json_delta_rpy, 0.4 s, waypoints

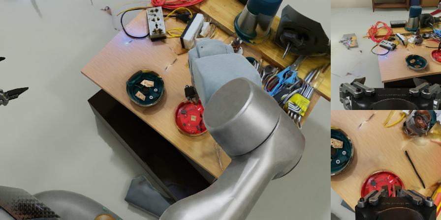R 557 -47 53, 5 4 -100, 66 -75 0, 13. L 305 339 233, 79 -21 -58, -27 -96 -2, 104. Camera 154 -204 1098, 30 20 -93, 56 -83 0

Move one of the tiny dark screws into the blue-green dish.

{"right": {"position": {"x": 4.1, "y": 9.0, "z": -10.2}, "rotation": {"roll": 0.1, "pitch": 0.0, "yaw": -0.3}, "grip": 0.13}}
